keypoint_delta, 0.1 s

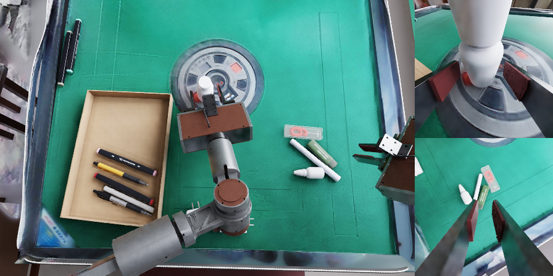R 299 643 124, -43 87 26, 52 0 85, 18. L -22 734 288, -17 51 85, 98 0 19, 60. Camera 763, -2 97 24, 100 2 0

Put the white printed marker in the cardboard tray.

R497500500503500503498500495 L501500500495499500504498503
